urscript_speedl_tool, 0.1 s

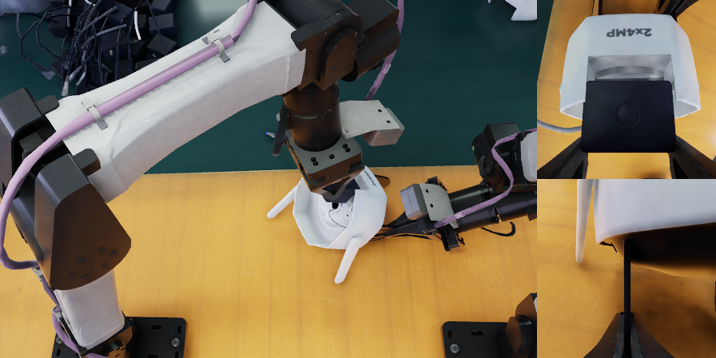R 113 650 172, -89 44 -13, -15 -1 99, 3. L 13 528 215, 8 97 -23, 37 -24 -90, 51. Camera 690, -10 92 38, 99 11 0

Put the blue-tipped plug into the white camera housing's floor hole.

speedl(in_tool([0.000, 0.000, 0.000, 0.00, 0.00, 0.00]), a=5) # right
rq_move(255) # right
speedl(in_tool([0.028, 0.001, 0.020, 0.00, 0.00, 0.00]), a=5) # left
rq_move(226) # left
